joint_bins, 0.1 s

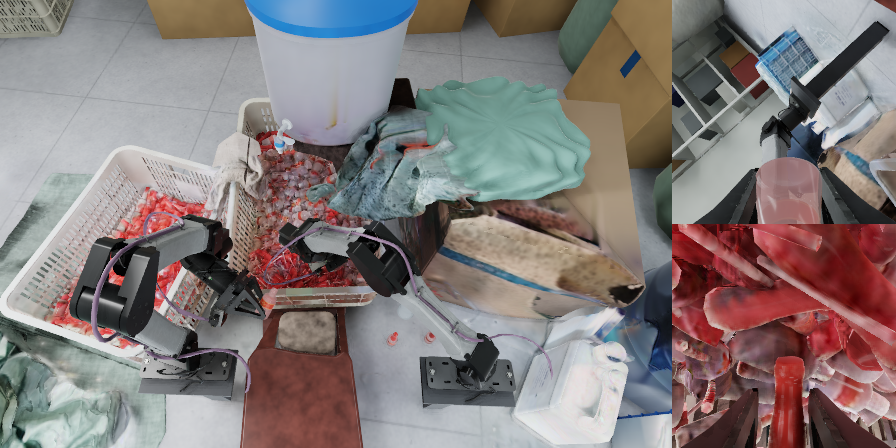R joints 54 155 115 -62 40 -56, 350 -35 293, 42 -52 -75, 87 46 17, 26. L joints -14 88 42 -80 62 -104, 95 149 497, -48 -79 -38, 67 -5 -74, 29. Camera -164 -1 1324, 50 0 -86, 3 -100 2

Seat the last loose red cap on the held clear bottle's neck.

128 128 128 128 128 128 71 128 128 128 128 128 128 0
